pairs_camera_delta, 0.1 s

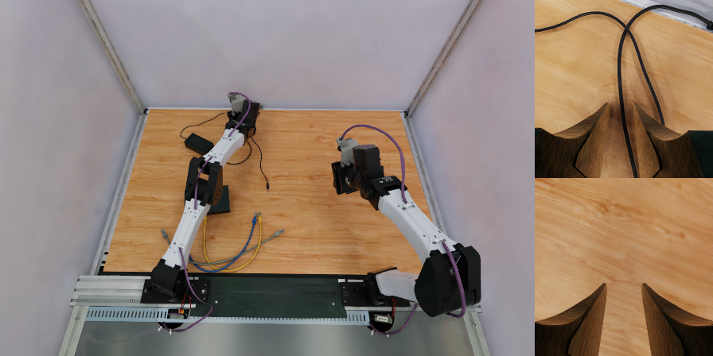R 236 12 951, -23 -20 95, 94 -29 17, 35. L -128 -216 1223, -34 -39 85, 93 -29 24, 24. Camera 963, 0 -51 -86

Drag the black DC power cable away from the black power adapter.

R: position x=+0 y=+0 z=+0 rotation rx=+0.0 ry=+0.1 rz=+0.0 grip=-1 | L: position x=+7 y=+9 z=+11 rotation rx=-0.2 ry=+1.0 rz=-0.4 grip=-1
